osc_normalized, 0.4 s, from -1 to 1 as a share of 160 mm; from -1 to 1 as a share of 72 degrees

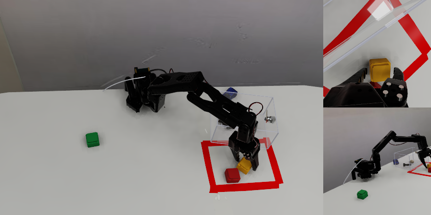R 221 214 19, 14 13 -98, 77 61 19, 41. Camera 528 -120 730, -58 18 -79, 22 97 6

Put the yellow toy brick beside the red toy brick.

[-0.019, -0.007, 0.181, -0.002, 0.000, 0.007, 0.28]
